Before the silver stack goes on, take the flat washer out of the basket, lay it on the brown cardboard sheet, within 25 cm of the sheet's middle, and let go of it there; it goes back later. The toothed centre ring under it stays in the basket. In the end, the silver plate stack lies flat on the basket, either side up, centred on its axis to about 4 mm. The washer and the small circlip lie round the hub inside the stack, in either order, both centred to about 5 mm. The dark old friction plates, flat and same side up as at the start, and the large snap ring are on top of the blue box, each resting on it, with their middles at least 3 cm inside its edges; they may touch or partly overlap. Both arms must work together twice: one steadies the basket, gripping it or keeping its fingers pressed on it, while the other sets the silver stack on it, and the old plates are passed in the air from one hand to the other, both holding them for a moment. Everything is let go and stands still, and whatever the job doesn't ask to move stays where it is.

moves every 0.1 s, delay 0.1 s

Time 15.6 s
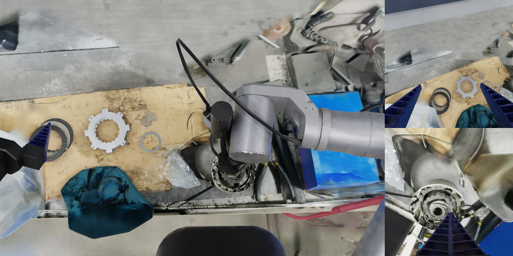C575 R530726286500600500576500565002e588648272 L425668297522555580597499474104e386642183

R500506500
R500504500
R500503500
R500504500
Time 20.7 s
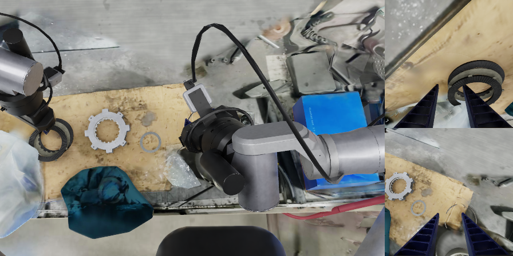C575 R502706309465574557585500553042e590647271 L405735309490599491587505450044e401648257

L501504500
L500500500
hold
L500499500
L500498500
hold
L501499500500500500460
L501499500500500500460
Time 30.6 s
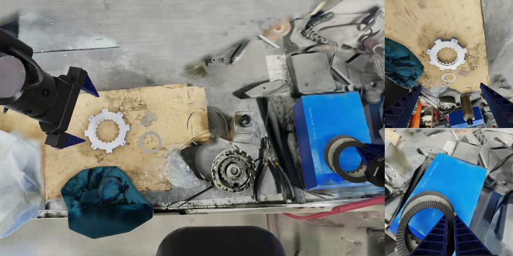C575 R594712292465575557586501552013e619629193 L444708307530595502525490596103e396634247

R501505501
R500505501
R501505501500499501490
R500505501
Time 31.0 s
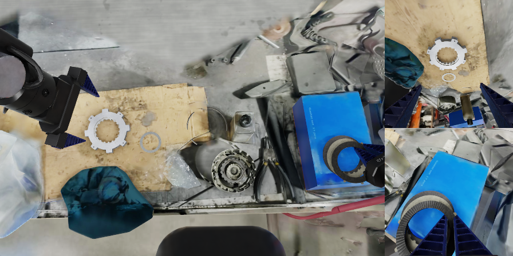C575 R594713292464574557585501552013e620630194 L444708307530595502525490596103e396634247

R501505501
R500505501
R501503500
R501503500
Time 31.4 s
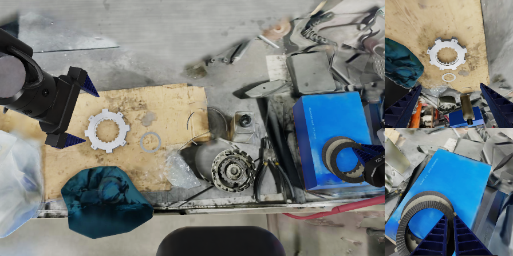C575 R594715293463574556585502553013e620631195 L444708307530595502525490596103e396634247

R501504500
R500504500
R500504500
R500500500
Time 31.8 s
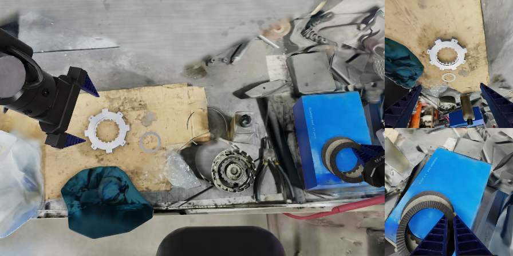C575 R594716293464574557585502552013e620631196 L444708307530595502525490596103e396634247

R500500500
hold
hold
hold
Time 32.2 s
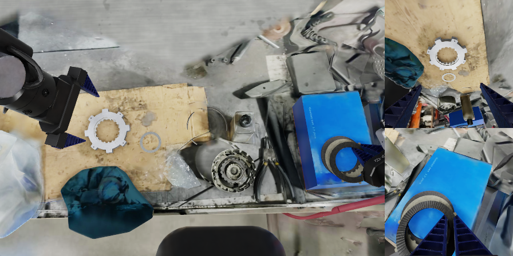C575 R594716293463574557585502552013e620631196 L444708307530595502525490596103e396634247

R501501500500500500522
R501501500500500500522
R501501500500500500518
hold
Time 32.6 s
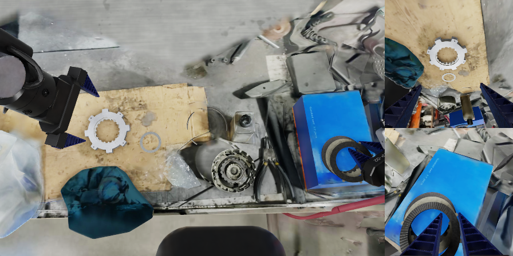C575 R593716293463574557585502553032e620631196 L444708307530595502525490596103e396634247

hold
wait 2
R502496496
R504491493
R506486490
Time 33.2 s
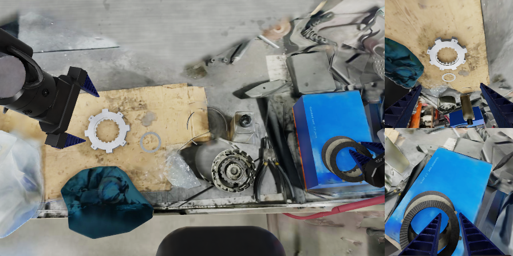C575 R595716292463574556585502552034e620631195 L444708307530595502525490596103e396634247

R506482490
R488480501498496498488
R469478513495492495488
R453480522494488493493
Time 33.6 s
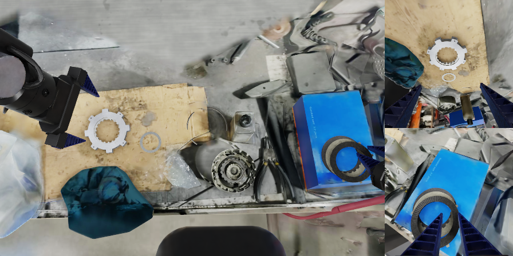C575 R593709290464577553584502554026e619630194 L444708307530595502525490596103e396634247

R448483525493487493500
R446485527493486493500
R446485528494487492500
R445487529494487492500
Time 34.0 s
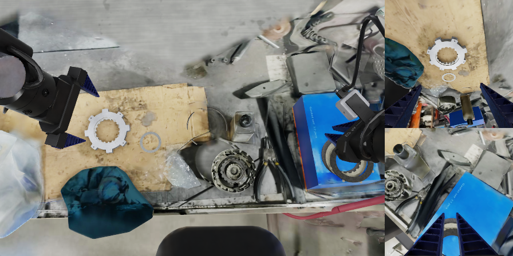C575 R573704300465586536573502568023e621633218 L444708307530595502525490596103e396634247

R444489528495487492500
R444494527495488492500
R443496526495488492500
R445502525495488491500
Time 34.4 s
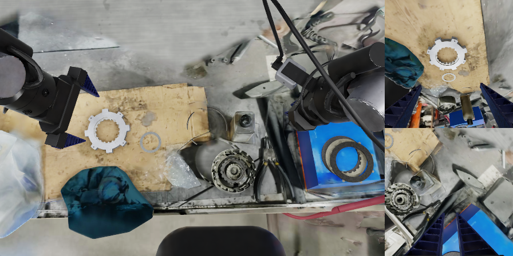C575 R551702312471593521560501580023e611641251 L444708307530595502525490596103e396634247

R446507524495488491500e434512553
R448515520495489491500e431514543
R448521517495489491500
R455532512496488490500
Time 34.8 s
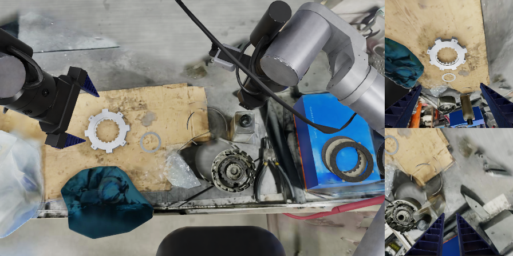C575 R529708322482598509544500590023e585646272 L444708307530595502525490596103e396634247

R462540507497489490500
R475542501497491490500
R483540497497492491500
R492530496498494494500
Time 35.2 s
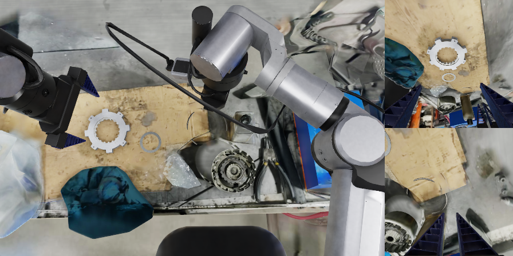C575 R516724324495600502529500596023e562652279 L444708307530595502525490596103e396634247

R496522495499496497500
R498509499
R498503498
hold
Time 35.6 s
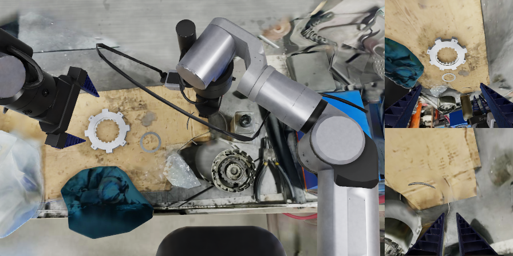C575 R515732323500600500525500597023e557656279 L444708307530595502525490596103e396634247

hold
hold
hold
R499502500
R498504500
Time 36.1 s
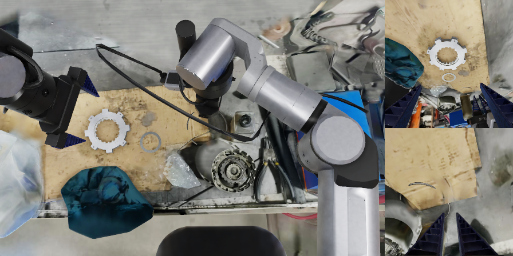C575 R514732323500600500525500597023e557656279 L444708307530595502525490596103e396634247

R499505499
R499506499
R499506499
R499506499
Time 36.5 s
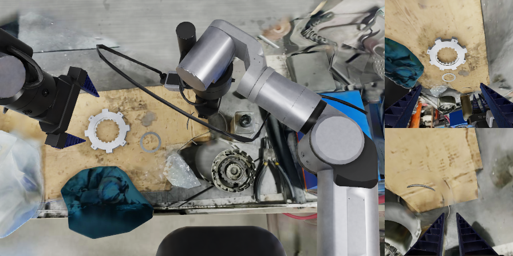C575 R514734323500600500525500597023e557657279 L444708307530595502525490596103e396634247

R499505499
R499506499
R499506499
R500505499
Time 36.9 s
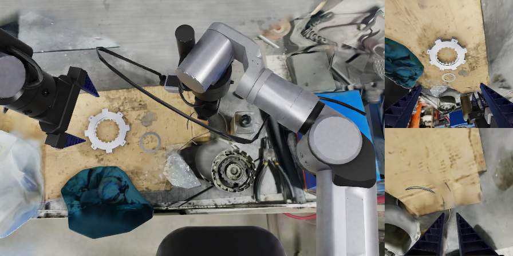C575 R514736323499600500525500597023e557658279 L444708307530595502525490596103e396634247

R500504500
R500504500
R500503499500499499478
R500501499500499499478e498496500
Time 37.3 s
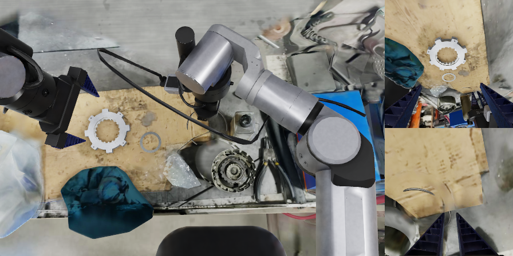C575 R514737323500600500525500597016e556659279 L444708307530595502525490596103e396634247

R499500499500500500490
hold
hold
hold
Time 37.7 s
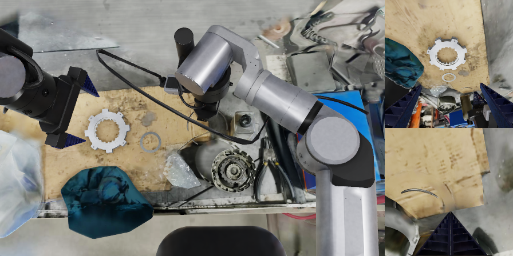C575 R514737323500600501524499597003e556658279 L444708307530595502525490596103e396634247

hold
hold
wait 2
R498495501
R497491501
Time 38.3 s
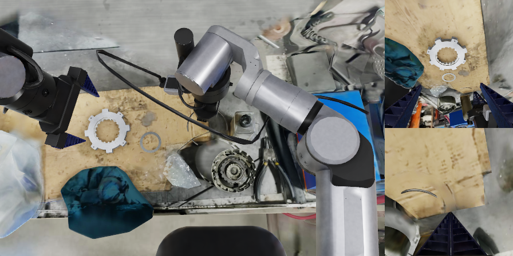C575 R514737322500600500524500597003e556658279 L444708307530595502525490596103e396634247

R495486501
R493484501
R490470498499499500498
R489458494498499499498
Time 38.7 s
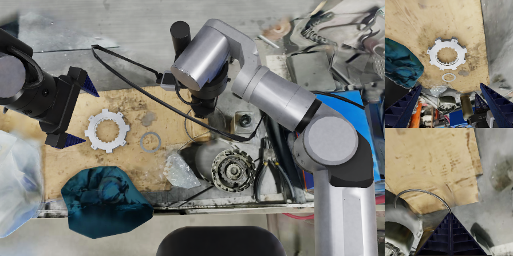C575 R512729322501600499524501597003e553653279 L444708307530595502525490596103e396634247

R493446493498498499498
R500442491497498499498
R517444492497499499498
R531450492498499498498
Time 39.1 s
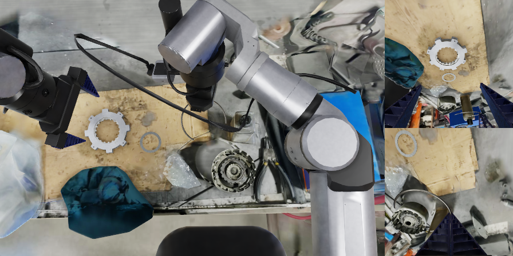C575 R511709319502600495522504598003e551645278 L444708307530595502525490596103e396634247

R546465494498499498498
R551475494497498499498e542478494
R559488496497499498498e544483493
R562494499498499497498
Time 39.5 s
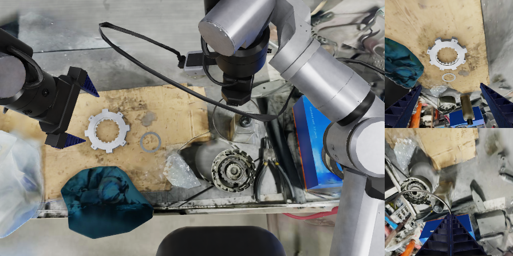C575 R530696316504600491520508598003e564636275 L444708307530595502525490596103e396634247

R561503499497498498498
R561508500497499498498
R561512502496499497498
R560515503496499498498e525501491
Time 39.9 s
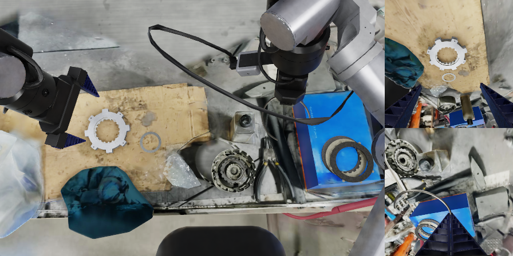C575 R555696315507599488518510598003e581635272 L444708307530595502525490596103e396634247

R558519506497500498498e521503493
R559521510497500497498
R548525512497500498498
R540526514498501498498
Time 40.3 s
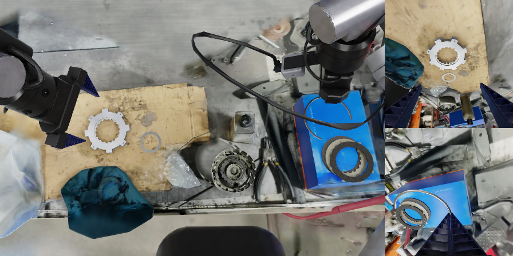C575 R579704318510598484516515598003e588638269 L444708307530595502525490596103e396634247

R523520513
R511516511498500499498
R503508506
R499504501
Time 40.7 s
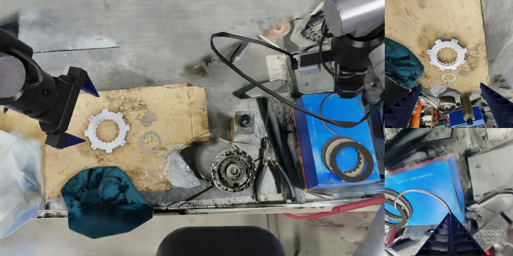C575 R588711322513598482516515597003e586644272 L444708307530595502525490596103e396634247

Re500497499
Re499494499
Re499493499
Re499493499
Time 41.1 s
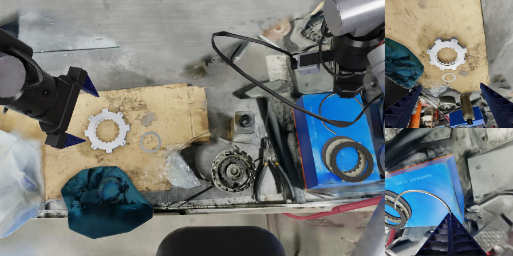C575 R588712322513598482516516597003e586646272 L444708307530595502525490596103e396634247

Re499493499
Re499492499
Re499492499
Re499492499
R500502499501500500498
R499504499
R499503499
R499504499501501500498
R500505499
